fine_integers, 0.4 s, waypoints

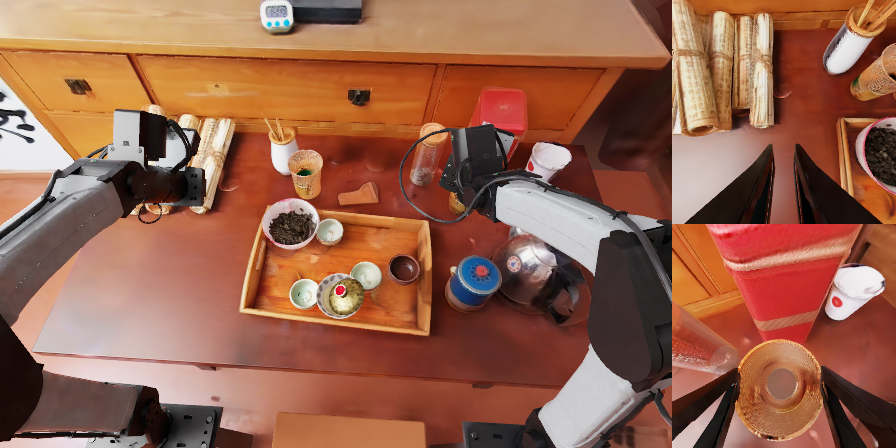R 481 -256 119, 70 -31 -64, -40 -92 1, 76. L 399 297 153, 59 -2 -81, -3 -100 0, 21. Camera -17 -1 709, 53 4 -85, 5 -100 -1
48054,-25560,11901,26415,-5398,12286,7555,39914,29721,15313,29773,-515,9773,2111

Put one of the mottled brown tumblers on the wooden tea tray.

49083,-25041,16359,26376,-5587,12971,6987,39913,29720,15311,29769,-496,9790,2234
